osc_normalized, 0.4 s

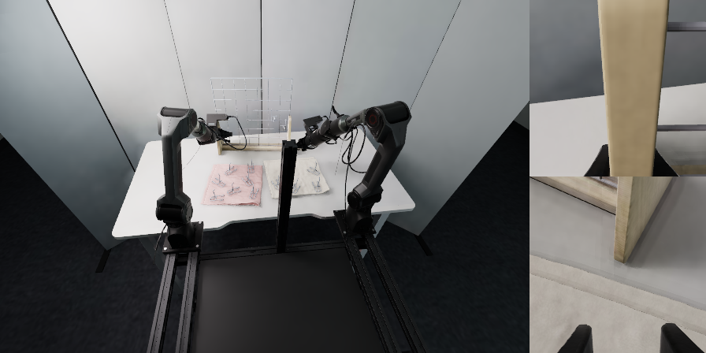R 357 -182 124, 60 26 -76, 36 -93 -3, 30. L 527 199 110, 86 -12 -49, -13 -99 1, 11. Camera -487 81 780, 71 -8 -70, -11 -99 0

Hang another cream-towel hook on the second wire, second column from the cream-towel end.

[-0.128, -0.189, -0.091, -0.318, 0.538, 0.382, 0.39, 0.000, 0.000, 0.000, 0.000, 0.000, 0.000, 1.00]
